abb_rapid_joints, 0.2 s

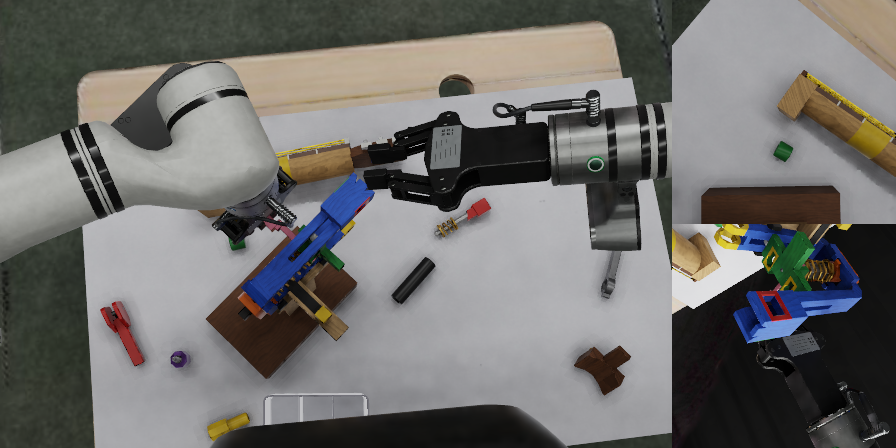R joints 28 66 -131 -87 156 51 104, 312 -44 399, 10 94 -32, -88 23 41, 22. L joints -72 -94 140 78 106 80 70, 319 75 223, 2 0 -100, 64 -77 1, 10. Camera 147 14 1018, 19 -2 -98, -11 -99 0
T_ROB_R: MoveAbsJ [28.1,66.2,-130.7,-87.2,156.0,50.7,104.2], vmax, fine, tool0;
T_ROB_R: g_MoveTo 21.6;
T_ROB_L: MoveAbsJ [-72.4,-94.4,140.1,77.6,105.5,80.2,69.6], vmax, fine, tool0;
T_ROB_L: g_MoveTo 10.3;

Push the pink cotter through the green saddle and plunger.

T_ROB_R: g_MoveTo 21.3;
T_ROB_L: MoveAbsJ [-72.8,-95.1,140.2,78.5,105.7,80.4,68.3], vmax, fine, tool0;
T_ROB_L: g_MoveTo 0.0;
